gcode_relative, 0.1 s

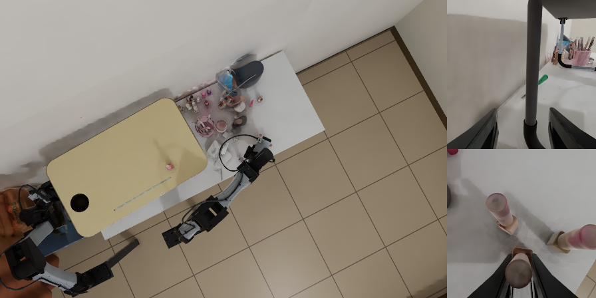R 205 -747 50, 42 -48 -77, -76 -65 -1, 18. L 459 118 123, 47 -88 4, -88 -47 1, 49. Camera 161 -524 1466, 8 -5 -100, -44 -90 1

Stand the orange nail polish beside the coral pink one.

T1 G91 G1 X0.0 Y0.0 Z0.0 A0.0 B0.0 C0.0 S0.0
T2 G91 G1 X0.0 Y0.0 Z0.0 A0.0 B0.0 C0.0 S49.7
